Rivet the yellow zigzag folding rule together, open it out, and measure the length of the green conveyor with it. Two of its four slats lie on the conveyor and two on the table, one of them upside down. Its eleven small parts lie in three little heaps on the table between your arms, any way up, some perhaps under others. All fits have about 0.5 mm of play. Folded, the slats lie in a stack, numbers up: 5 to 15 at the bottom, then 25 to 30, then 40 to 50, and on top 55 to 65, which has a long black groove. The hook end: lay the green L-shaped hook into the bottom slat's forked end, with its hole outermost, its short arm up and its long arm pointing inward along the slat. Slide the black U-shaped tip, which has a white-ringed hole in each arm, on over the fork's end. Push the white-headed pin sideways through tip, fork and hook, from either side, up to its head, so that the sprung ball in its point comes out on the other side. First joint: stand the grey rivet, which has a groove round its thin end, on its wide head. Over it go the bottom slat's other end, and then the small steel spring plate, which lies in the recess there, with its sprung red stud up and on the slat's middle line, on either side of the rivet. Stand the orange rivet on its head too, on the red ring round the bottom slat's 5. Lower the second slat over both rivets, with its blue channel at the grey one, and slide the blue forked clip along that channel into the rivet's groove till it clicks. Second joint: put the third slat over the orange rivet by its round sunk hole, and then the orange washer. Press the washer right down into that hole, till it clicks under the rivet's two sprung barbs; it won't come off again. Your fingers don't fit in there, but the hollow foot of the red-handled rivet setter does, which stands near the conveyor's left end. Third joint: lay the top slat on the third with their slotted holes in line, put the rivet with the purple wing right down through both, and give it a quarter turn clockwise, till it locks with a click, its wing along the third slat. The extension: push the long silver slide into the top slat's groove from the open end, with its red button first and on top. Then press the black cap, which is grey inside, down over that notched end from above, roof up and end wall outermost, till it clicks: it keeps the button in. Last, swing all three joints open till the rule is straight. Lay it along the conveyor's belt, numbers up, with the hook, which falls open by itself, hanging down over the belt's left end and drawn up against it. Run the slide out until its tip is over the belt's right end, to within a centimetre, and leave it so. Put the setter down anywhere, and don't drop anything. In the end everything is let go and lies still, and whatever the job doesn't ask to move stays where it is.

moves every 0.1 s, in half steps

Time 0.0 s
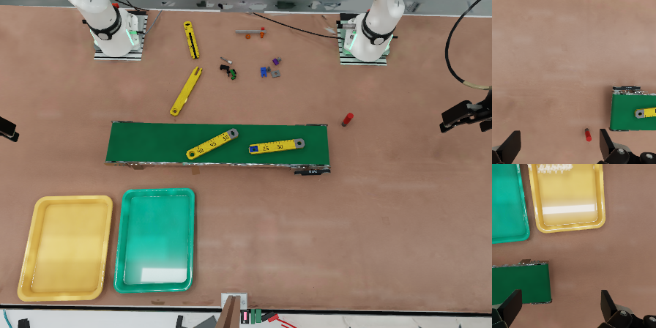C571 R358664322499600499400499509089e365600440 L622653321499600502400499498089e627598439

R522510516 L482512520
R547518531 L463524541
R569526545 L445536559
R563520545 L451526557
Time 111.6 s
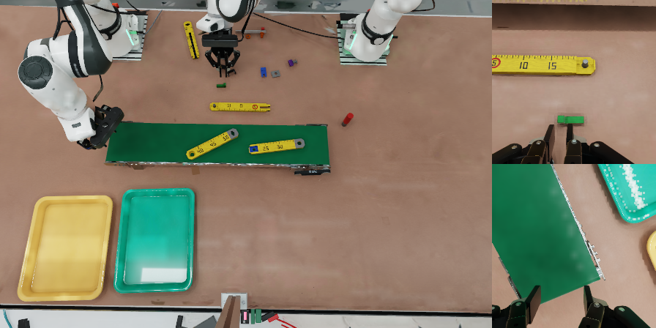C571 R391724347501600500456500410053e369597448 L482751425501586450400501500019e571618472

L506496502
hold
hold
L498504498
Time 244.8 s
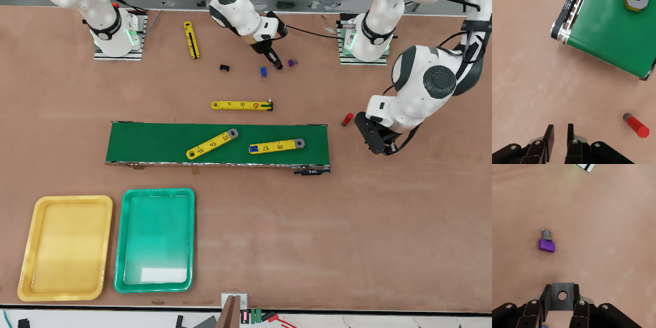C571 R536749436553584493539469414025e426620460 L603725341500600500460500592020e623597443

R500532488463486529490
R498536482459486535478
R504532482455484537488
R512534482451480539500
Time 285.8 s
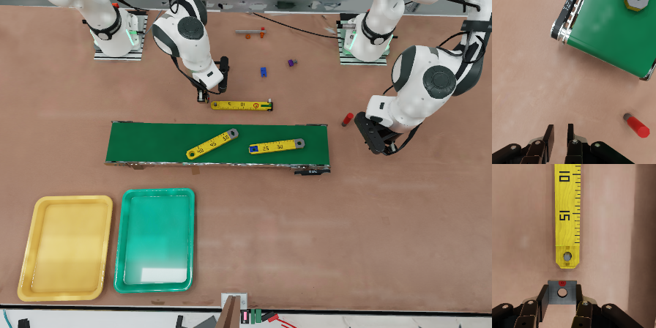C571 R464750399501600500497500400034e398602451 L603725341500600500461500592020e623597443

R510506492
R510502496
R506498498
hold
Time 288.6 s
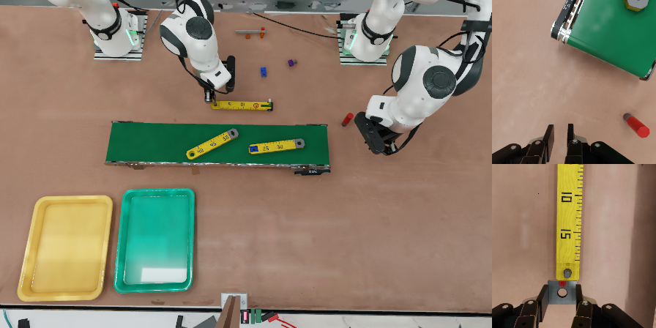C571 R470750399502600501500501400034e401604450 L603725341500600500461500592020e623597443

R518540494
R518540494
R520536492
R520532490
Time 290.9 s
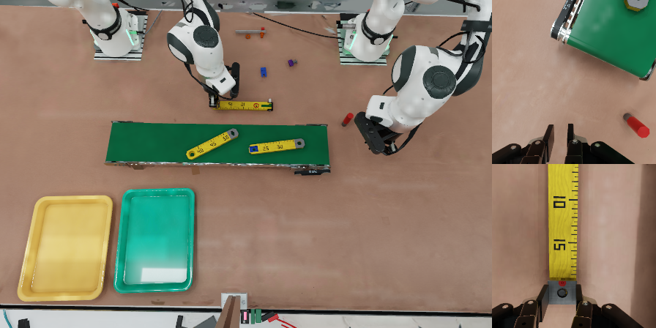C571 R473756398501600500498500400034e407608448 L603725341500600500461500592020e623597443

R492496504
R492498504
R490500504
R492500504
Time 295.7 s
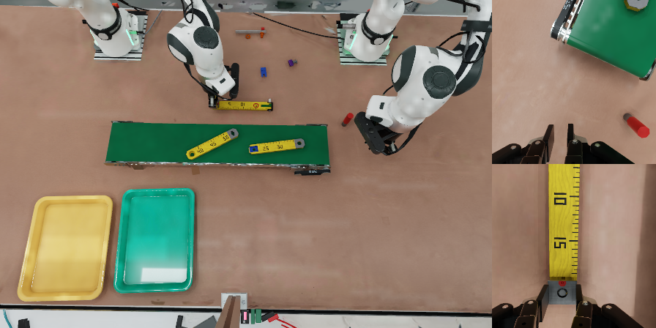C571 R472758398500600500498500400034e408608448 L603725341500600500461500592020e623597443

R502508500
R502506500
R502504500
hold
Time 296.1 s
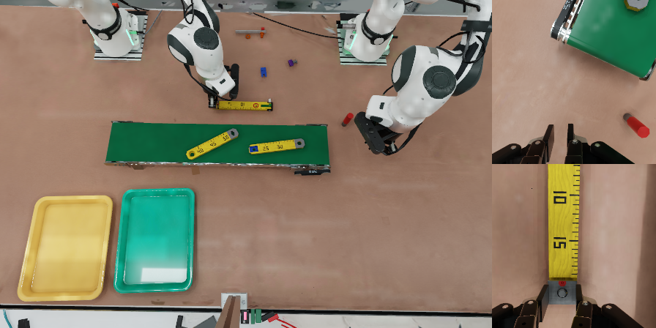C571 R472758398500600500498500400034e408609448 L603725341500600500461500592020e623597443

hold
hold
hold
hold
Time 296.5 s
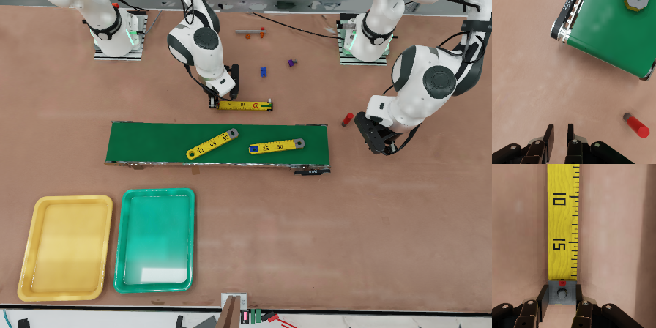C571 R473759398501600500498500400034e408609448 L603725341500600500461500592020e623597443

hold
hold
hold
hold
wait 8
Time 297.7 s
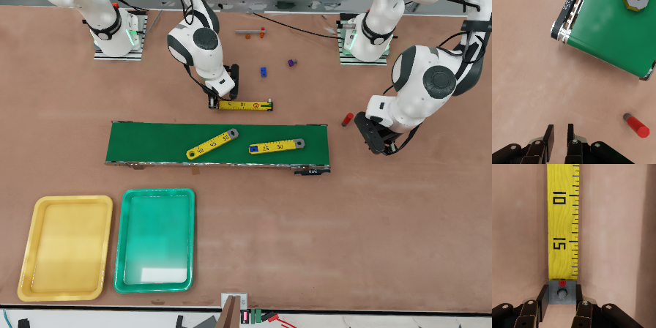C571 R472759398501600500498500400034e408609447 L603725341500600500461500592020e623597443

hold
R498504500
R498508500
R498508500
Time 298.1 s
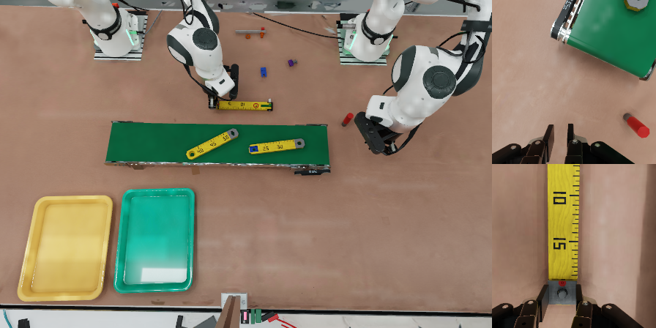C571 R472759398501600500498500400034e408609447 L603725341500600500461500592020e623597443

R500508500
R500506498
R500506498
R500504498
R500504498
R500504498
R500504498
R500504498
R500504498
R500504498
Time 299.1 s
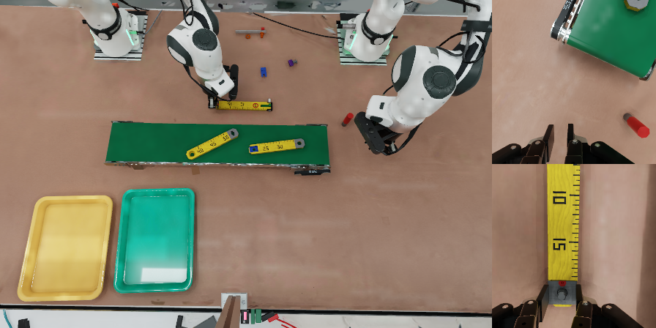C571 R472760398501600500498500400034e409609447 L603725341500600500461500592020e623597443

hold
hold
hold
R502500498498500500514
R502500498498500500509
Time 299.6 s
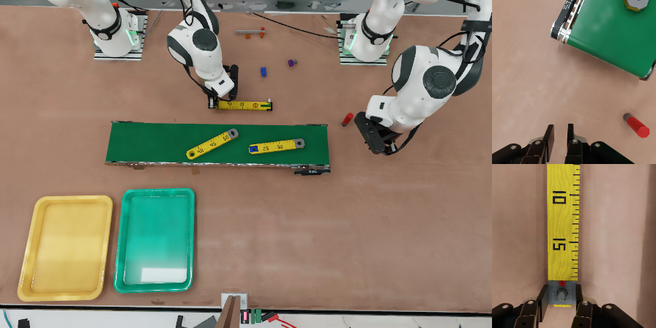C571 R472760398501600500498500400037e409609447 L603725341500600500461500592020e623597443

R502500498498500500509
hold
hold
R502496500
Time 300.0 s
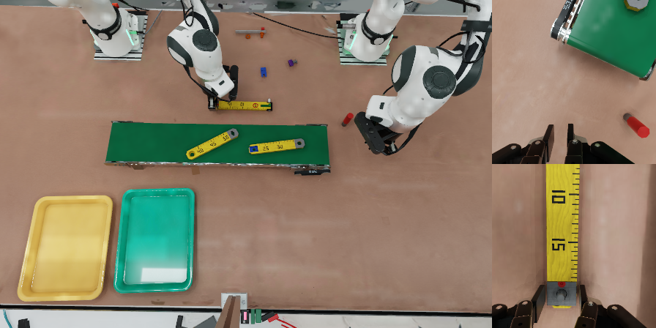C571 R472761398501600500498500400043e409609447 L603725341500600500461500592020e623597443

R502494500
R502496500
R502496500
R502496500
R500496500
R500496498
R500496496
R500496496
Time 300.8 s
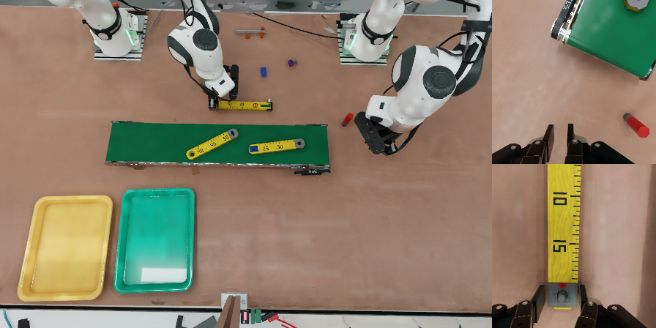C571 R472761398501600500499500400043e409609447 L603725341500600500461500592020e623597443

R500496498
hold
hold
hold
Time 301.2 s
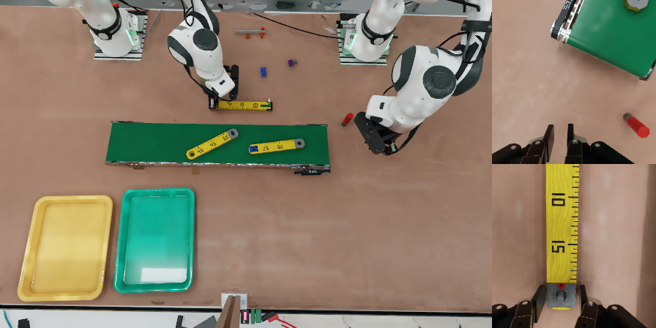C571 R473760398501600499498499400043e409609447 L603725341500600500461500592020e623597443

hold
hold
hold
hold
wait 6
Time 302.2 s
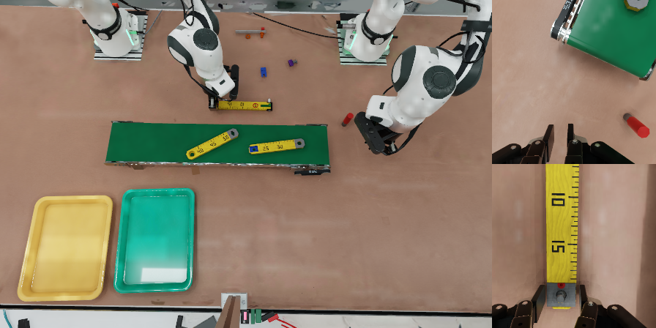C571 R473760398501600499498499400043e409609447 L603725341500600500461500592020e623597443

hold
hold
hold
hold
R498488500 L484502526504494498515
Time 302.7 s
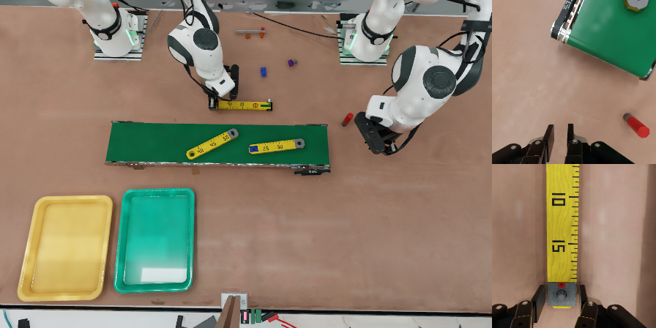C571 R472760398501600499498499400043e409609448 L603725342500600500461500592020e622597443

R498474500 L467504551508488498515
R500462500 L451506575512482498514
R500466502 L455502567508484498500
R500462502 L455500577508482498500
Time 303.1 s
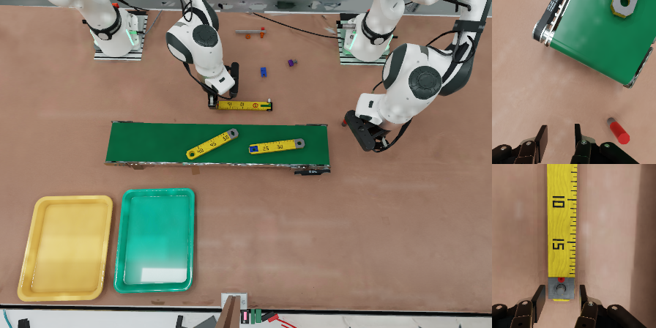C571 R473755398501600499498499400043e406607448 L597726348501600506455495589035e621597443

R498462502 L458498587510480498500
R494458502 L454496599512478498500
R494466502 L464490585508482500500
R486454496500504500500 L460490587508482500500
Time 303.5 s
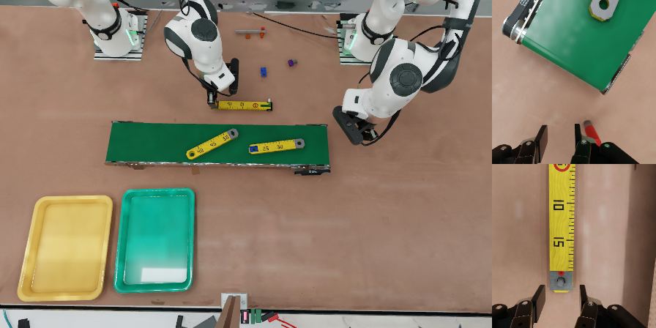C571 R472750397501600499498499400043e402605450 L591728357503599513449491585035e621596445

R478442490500506500500 L458490593508480500500
R472430487500508498500 L452492603510478498500
R476440490500506498500 L460490587508482500500
R466446485502508498500 L460492589508480498500
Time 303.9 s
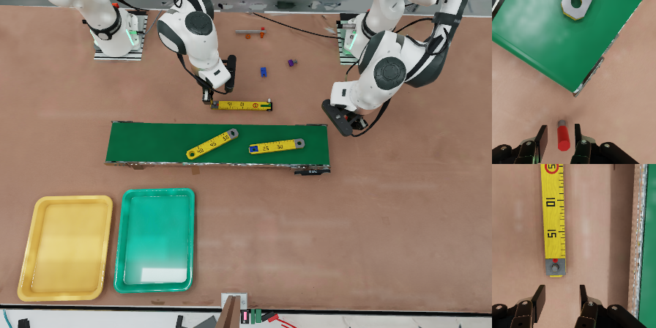C571 R469740394500600499494499400043e396602452 L584728368504598519442487581035e621596448

R456454479502510498500 L460492591508478498500
R445456469500512498500 L456494599510476496500
R454466475500510498500 L464492585508482498500
R445474469500512498500 L464492585508482498500
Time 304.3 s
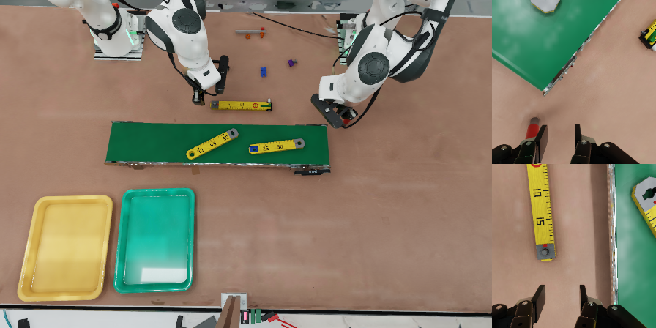C571 R464734389500600499489499401043e391599453 L578729377505597524436484575035e620596449

R439480463500516498500 L464492589508480496500
R429484453500518498500 L458492597510478496500
R441490463500514498500 L467492583506482496500
R441488461500514498500 L468492585506482496500
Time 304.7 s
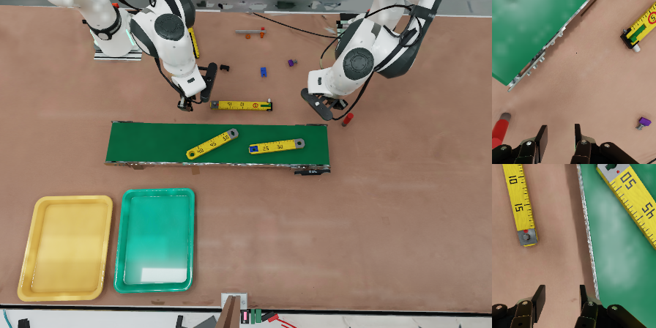C571 R454731381500600499479499402043e386598452 L570730388505595531430482569035e619595450

R439486461500514498500 L466492589508480494500
R433484453500516498500 L462492597510478494500
R445486463500514498500 L471492581508480494500
R443484461500514496500 L471494583506480492500
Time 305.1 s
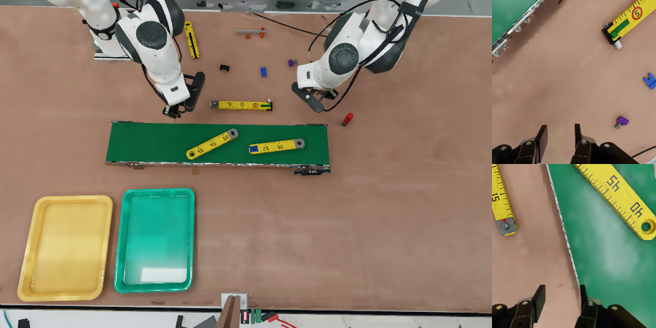C571 R444729374500600499471499404043e382597452 L564730398506593537424480562035e618595451

R441484459500514496500 L470496585508480492500
R435482451500516496500 L464496593510478490500
R447486461500512498500 L471496579508482492500
R453486465500510498500 L471500579508482492500
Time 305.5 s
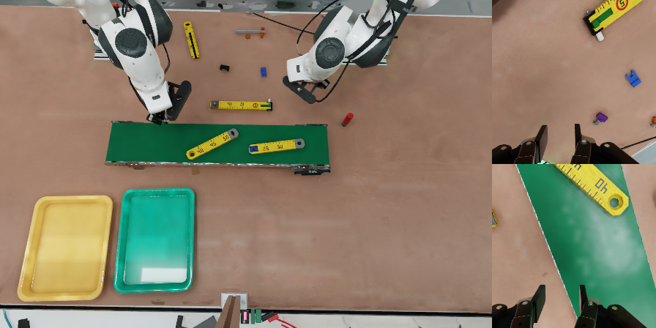C571 R435727367500600499462500407043e379597451 L557730409506590542419479555035e616595452

R461486467500508498500 L469502581508480490500
R461486463500508498500 L464504589510478488500
R471486469500506498500 L473506572508482488500
R479488472 L471508573508484488500
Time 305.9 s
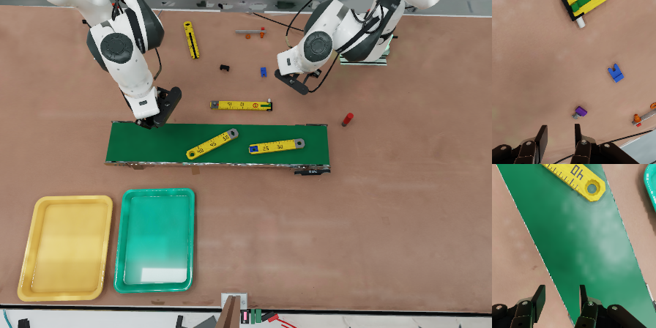C571 R429725363500600500456500410043e378597451 L551729420506588547415480548035e615595453

R486490476500502498500 L469512575510482486500
R488490478 L461512583512480486500
R492492482 L471512567508484488500
R498494486 L467512567508484486500
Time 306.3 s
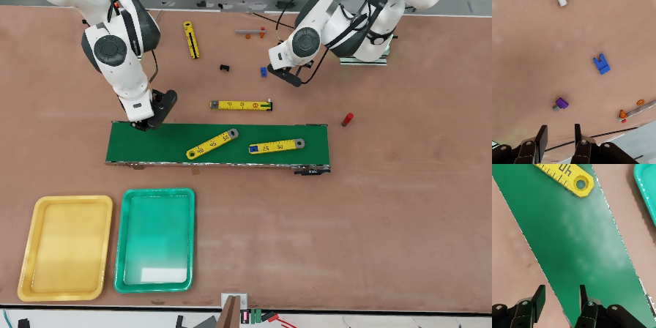C571 R426725361500600500454500411043e377597451 L545730430506585552411481541035e612596454

R502494490 L463510569510482484500
R504496492 L455510577512480484500
R504496492 L463510563510484486500
R504496492 L461510563510484484500
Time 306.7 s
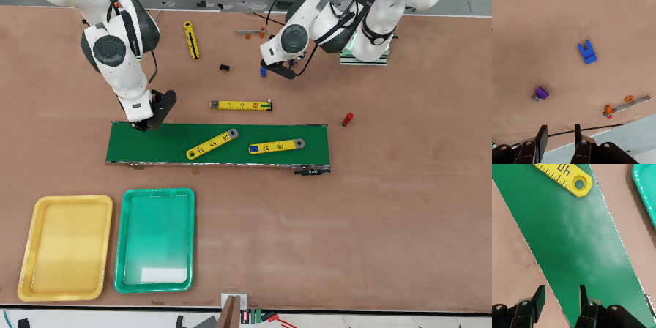C571 R426724361500600499454500411043e377597451 L539731441507582557408484534035e609597453

R504496492 L459510567510482484500
R504498496 L453510575512482482500
R504500498 L463508561510486484500
R506502502 L461510563510486484500
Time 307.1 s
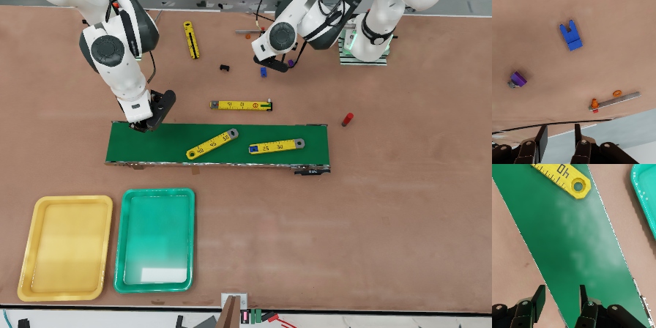C571 R426724360501600499456499410043e377597451 L532732451508578562405487528035e605598453

R506504502 L457510567510484482500
R506504502 L451510575512482480500
R504504502 L463510561510486484500
R504504500 L465526559508486484500
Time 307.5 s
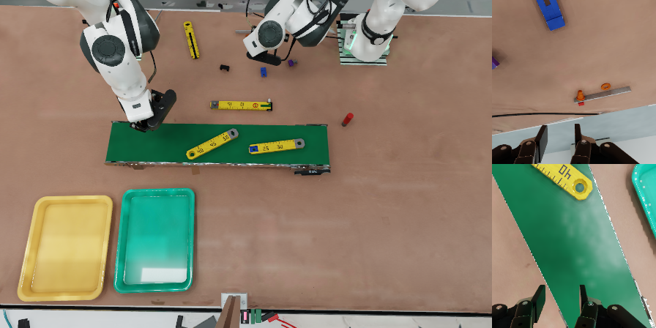C571 R426724360501600499457500410043e377597451 L526733461508574567403491521035e600600452

R502504500 L465542557508486484500
L465550555508486484500
L471564549506488486500
L477570538502490488500
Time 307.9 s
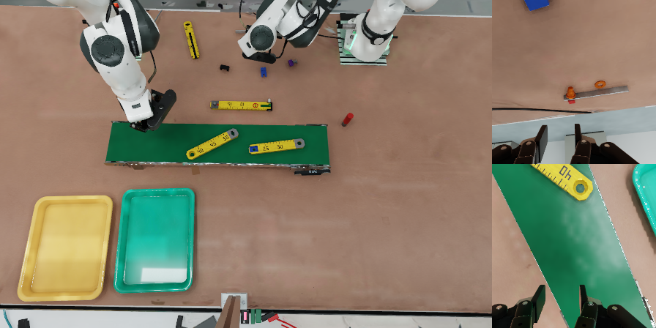C571 R427724360501600500456500410043e377597451 L522738469509570571402495517035e593604450

L485568530500490490500
L488560524500492492500
L490544516498492494500e476520480
L492534514498494494500
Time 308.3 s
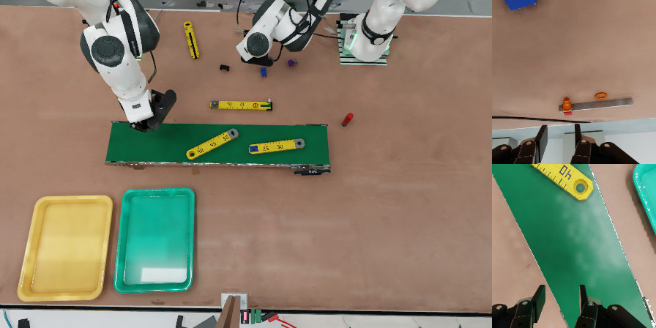C571 R426724360501600500456500410043e377597450 L520746472510568572401498516035e587608448

L496524514496494496500
L498520512498494496500
L500520512496494496500
L502518510496494496500
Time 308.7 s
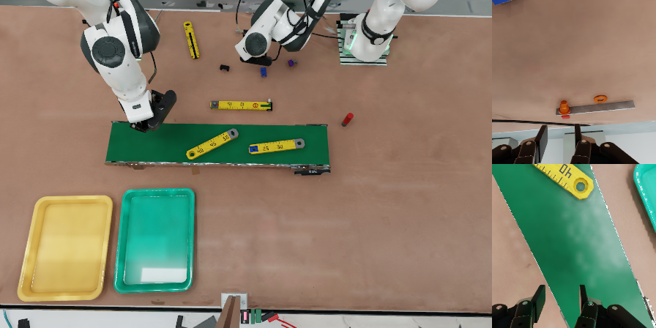C571 R426724360501600500456500410043e377597450 L520749475511568572401498516035e585609447

L502520512496494496500
L504520512498492496500
L504518510498492496500
L506516506496494496500
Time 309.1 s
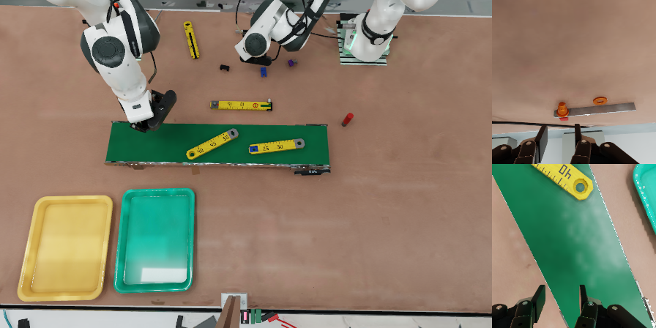C571 R426724360501600500456500410043e377597450 L520750476510568573401498516035e585610447

L506512504496494496500
L506508502496494498500
L506508502496494498500
L506508502496496498500
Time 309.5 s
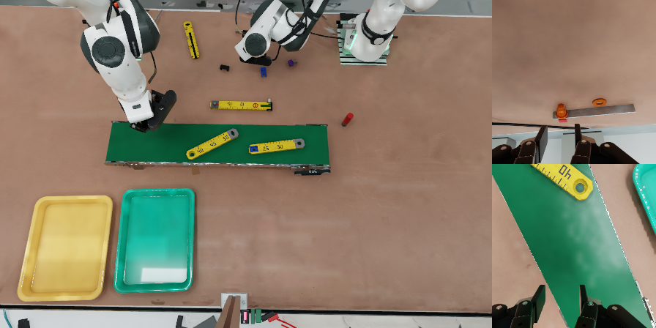C571 R426724360501600500456500410043e377597450 L519751476510568572401498515035e584610446

L508506502496496496500
L510504500
L508502498
L506500498
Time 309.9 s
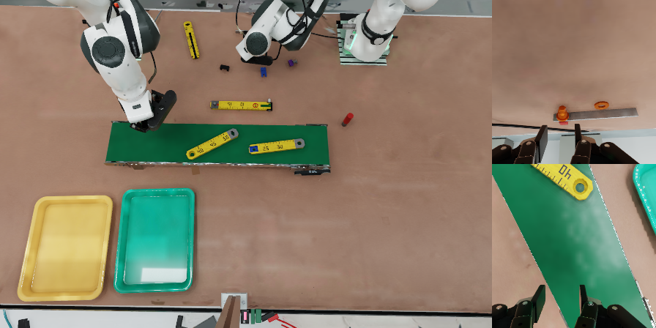C571 R426724360501600500456500410043e377597450 L520752477510569572401500513035e584610446

L504498498
L502496498
L502496500
L502496500
L502496500
L502496498
L502496498
L502496498
L502496498
L502496498
L502496498
hold
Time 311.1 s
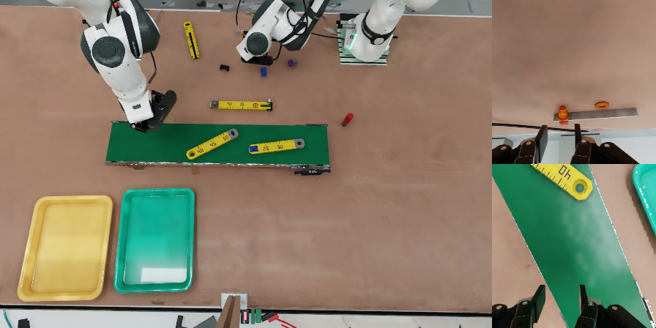C571 R427724360501600500456500410043e377597450 L520752477509569572401500513035e585610446

hold
L504500500
L504502500
hold
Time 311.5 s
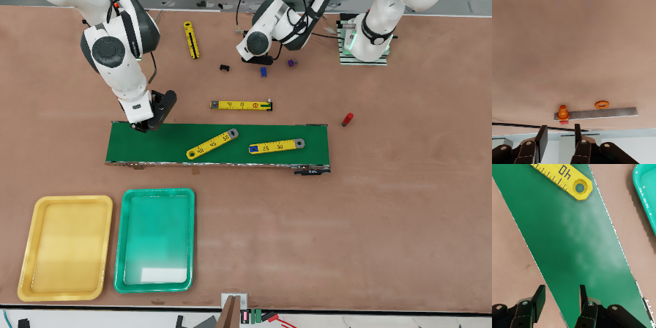C571 R427724360501600500456500410043e377597450 L520751477509569572401500513035e585609446

hold
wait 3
L500508508
L500514514
L502522522
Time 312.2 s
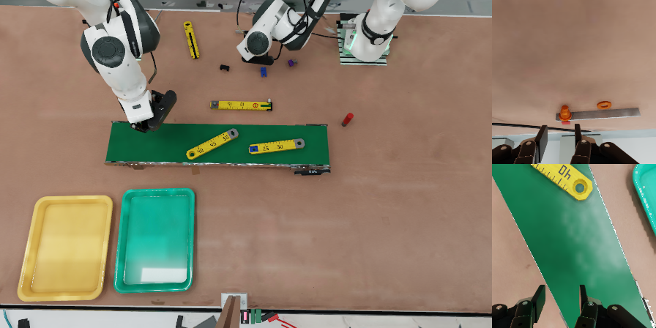C571 R427724360501600500456500410043e377597450 L521752477510569571401500513035e585609446

L501528528
L497534532
L495536534
L491532528
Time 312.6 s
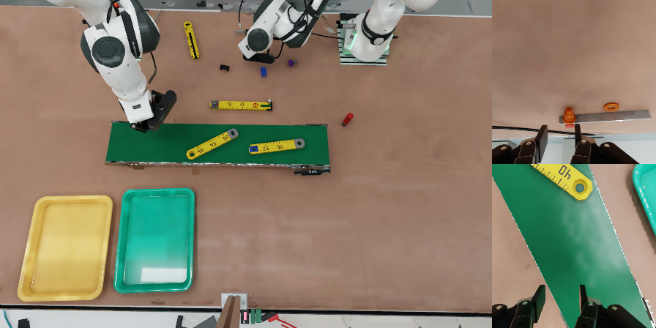C571 R427724360501600500456500410043e377597450 L523754480512571570401501515035e584610447

L487532528504496502500
L484532526506494502500
L485532528506494502500
L484530524506494502500
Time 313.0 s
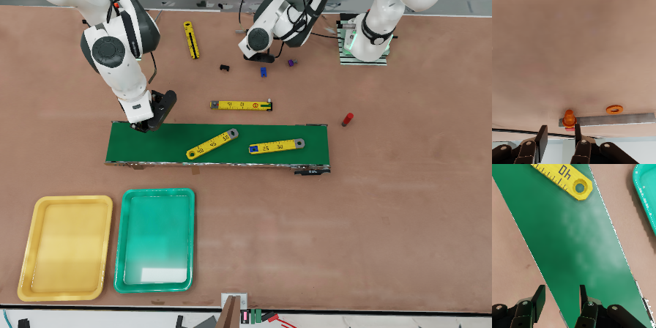C571 R427724360501600500456500410043e377597450 L523756482512571570401502515035e583610447

L484530524506496502500
L484530526504496504500
L484528524504496504500
L484526524506496504500
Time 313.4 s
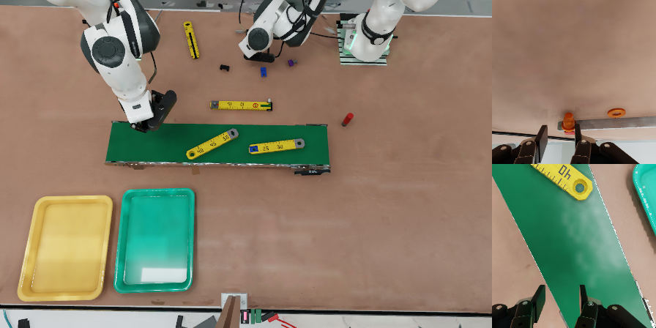C571 R427724360501600500456500410043e377597450 L523757483512571570401502514035e582611447

L484524520506496504500
L484522518506496504500
L484522516506496504500
L484520516506496504500
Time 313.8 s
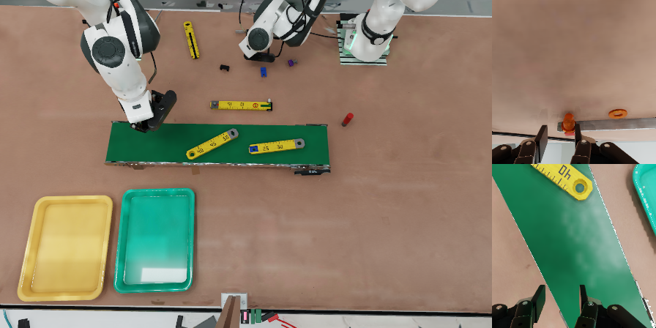C571 R427724360501600500456500410043e377597450 L523758484511570570401502514035e582612447

L484520514504498504500
L486518512
L488514508
L486506504
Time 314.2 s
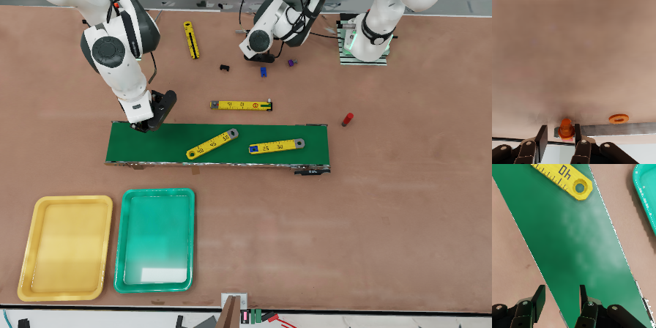C571 R427724360501600500456500410043e377597450 L523761486510570571401501513035e580613447

L486500500
L490498498
L496496498
hold
